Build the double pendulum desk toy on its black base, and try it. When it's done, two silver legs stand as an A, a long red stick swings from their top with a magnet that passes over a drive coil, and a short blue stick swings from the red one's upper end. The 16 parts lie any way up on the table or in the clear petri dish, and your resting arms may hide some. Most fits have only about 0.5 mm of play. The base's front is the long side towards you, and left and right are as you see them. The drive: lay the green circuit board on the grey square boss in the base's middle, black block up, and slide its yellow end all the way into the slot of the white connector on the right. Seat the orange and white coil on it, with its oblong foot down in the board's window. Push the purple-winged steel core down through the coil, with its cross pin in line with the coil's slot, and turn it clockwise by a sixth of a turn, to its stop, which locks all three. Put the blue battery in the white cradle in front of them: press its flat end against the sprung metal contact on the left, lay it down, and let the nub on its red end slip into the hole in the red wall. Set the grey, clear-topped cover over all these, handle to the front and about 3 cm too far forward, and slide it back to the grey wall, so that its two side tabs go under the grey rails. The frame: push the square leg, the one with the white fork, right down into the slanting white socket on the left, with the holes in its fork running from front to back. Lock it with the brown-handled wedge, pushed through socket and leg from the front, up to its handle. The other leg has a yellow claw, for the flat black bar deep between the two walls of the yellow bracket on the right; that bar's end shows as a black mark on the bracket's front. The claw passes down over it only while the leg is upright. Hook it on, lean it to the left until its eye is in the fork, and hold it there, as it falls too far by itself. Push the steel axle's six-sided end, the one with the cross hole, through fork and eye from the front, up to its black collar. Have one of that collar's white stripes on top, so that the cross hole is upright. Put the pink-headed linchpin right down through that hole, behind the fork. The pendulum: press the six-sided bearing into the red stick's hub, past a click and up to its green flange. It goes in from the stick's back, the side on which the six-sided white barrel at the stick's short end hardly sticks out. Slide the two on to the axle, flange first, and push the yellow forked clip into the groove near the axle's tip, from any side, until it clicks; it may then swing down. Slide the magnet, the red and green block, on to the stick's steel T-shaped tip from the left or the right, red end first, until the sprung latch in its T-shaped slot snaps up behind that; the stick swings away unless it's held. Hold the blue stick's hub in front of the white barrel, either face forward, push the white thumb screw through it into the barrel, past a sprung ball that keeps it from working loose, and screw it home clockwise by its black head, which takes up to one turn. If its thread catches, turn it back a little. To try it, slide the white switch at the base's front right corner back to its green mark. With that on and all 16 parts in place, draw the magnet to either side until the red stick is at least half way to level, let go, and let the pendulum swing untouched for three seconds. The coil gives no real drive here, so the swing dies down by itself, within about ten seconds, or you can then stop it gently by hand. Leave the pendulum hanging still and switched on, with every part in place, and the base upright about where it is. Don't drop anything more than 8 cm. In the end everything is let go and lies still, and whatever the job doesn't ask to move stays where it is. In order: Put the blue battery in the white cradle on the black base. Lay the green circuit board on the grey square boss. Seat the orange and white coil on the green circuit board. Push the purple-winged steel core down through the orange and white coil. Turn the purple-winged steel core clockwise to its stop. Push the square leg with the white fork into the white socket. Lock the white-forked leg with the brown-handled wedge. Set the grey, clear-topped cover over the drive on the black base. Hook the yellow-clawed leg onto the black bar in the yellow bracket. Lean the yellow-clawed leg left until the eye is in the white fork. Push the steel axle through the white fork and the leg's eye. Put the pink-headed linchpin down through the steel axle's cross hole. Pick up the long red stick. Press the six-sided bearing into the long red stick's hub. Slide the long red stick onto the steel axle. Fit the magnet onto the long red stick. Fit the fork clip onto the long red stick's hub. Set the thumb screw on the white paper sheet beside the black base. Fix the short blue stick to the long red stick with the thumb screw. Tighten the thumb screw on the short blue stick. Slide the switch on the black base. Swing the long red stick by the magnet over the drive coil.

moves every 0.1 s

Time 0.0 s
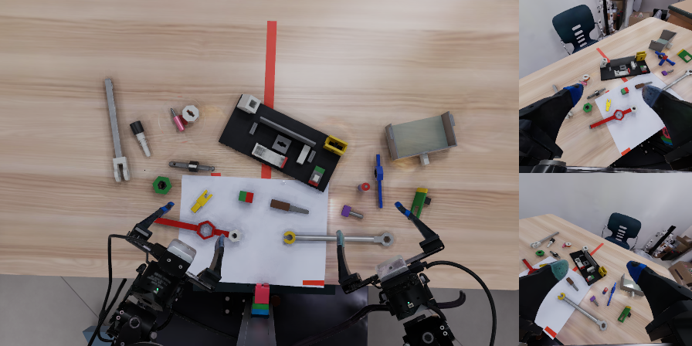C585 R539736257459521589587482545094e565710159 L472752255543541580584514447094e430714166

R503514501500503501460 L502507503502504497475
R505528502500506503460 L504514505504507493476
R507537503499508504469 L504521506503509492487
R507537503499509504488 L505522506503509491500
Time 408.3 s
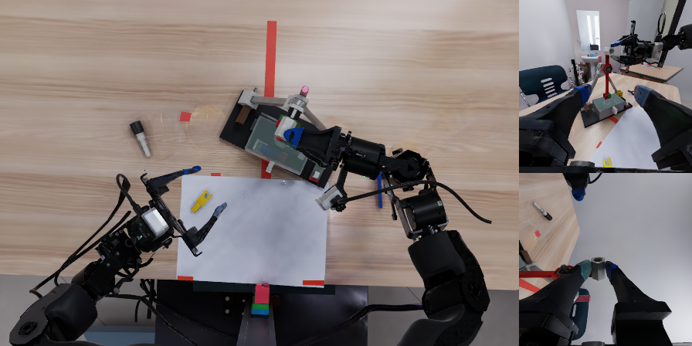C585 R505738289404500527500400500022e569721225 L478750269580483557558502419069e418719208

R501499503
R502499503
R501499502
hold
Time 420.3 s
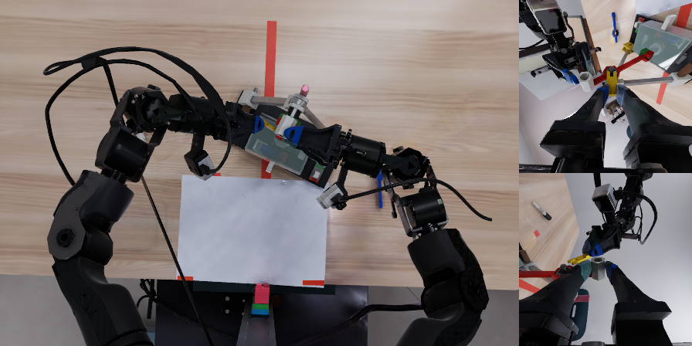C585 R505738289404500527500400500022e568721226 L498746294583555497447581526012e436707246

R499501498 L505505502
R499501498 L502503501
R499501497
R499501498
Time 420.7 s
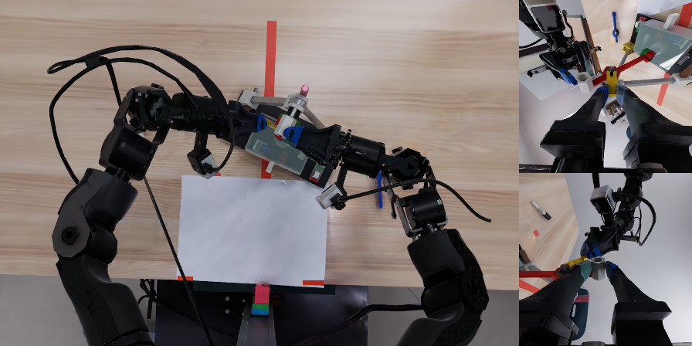C585 R505738289404499527501400500022e569721226 L499746294583555497447581526012e437707246

R499501498
R500501498
R500501498
R500501498
R499501498
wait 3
L502501500
L503502501500499500490
L503501500
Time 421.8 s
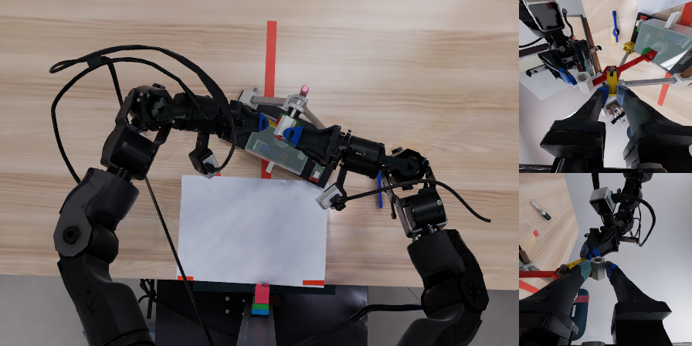C585 R505738289404499527501400499022e569721226 L500747295583555497448581526012e437707246

L500501500
hold
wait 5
L500501500499500501490
L499501499
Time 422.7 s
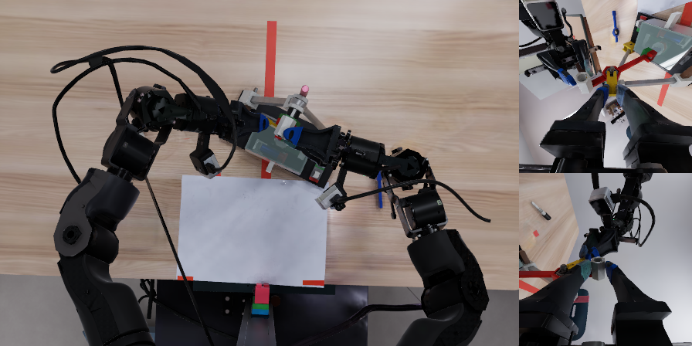C585 R505738289404499527501400499022e569721226 L500747295583555497447581526012e437708246

hold
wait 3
L500501499
L501501498
hold
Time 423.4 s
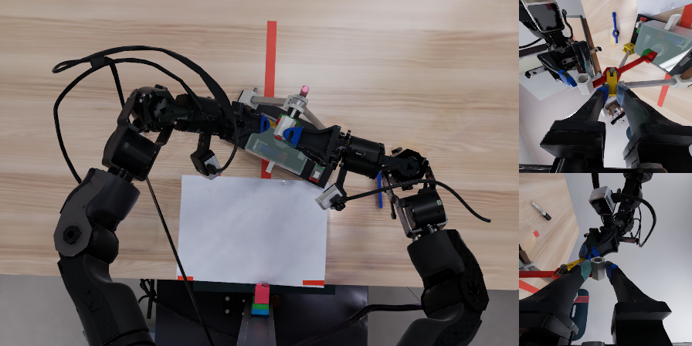C585 R505738289404499527501400500022e569721226 L500747294583555496447581526012e437708246

hold
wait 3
L500502500
L500503499
L501503499
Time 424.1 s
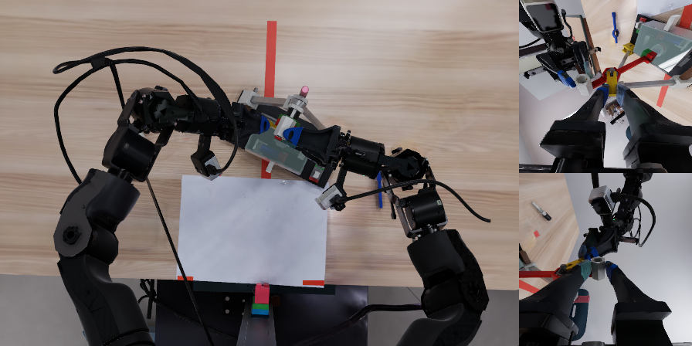C585 R505738289404499527501400500022e569721226 L500748294583556497447581525012e437708246

L502503499
L503504498
L504504498
L504504498
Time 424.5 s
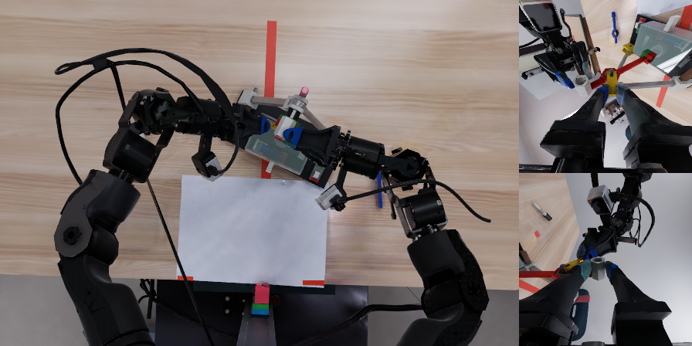C585 R505738289404500527500400500022e569721226 L501748294583555497447581525012e437708246

L504504497
L505505497e504507498
L505505497e505508498
L503504498
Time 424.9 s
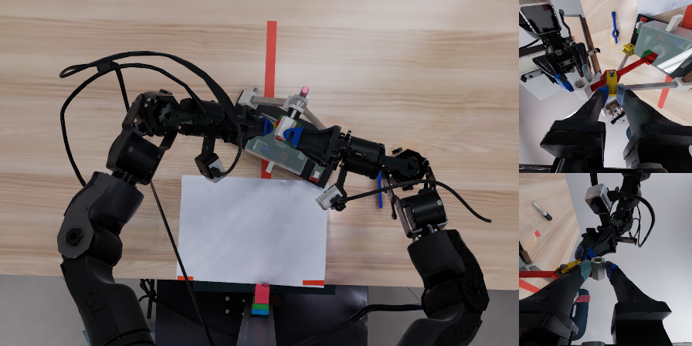C585 R505738289404500527500400500022e569721225 L502749293583555497447581526012e438710245

L502502498
L501502499
hold
hold
R501499500500500500514
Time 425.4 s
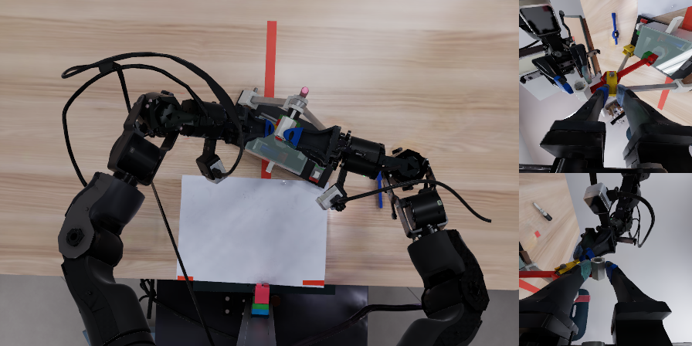C585 R505738289404500527500400500023e569721226 L502750293583555497447581526012e438710245

R501499501500500500514
R500500500500499500511
R500503500
R500502499
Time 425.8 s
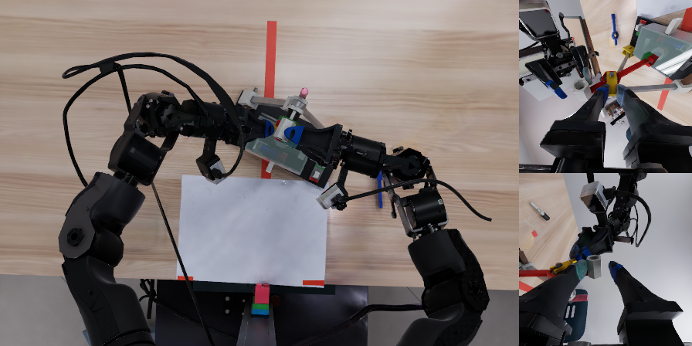C585 R505737289404498526501400499034e569721226 L502750293583556496447581526012e438710245

hold
R500502499
R513502496
R526502492
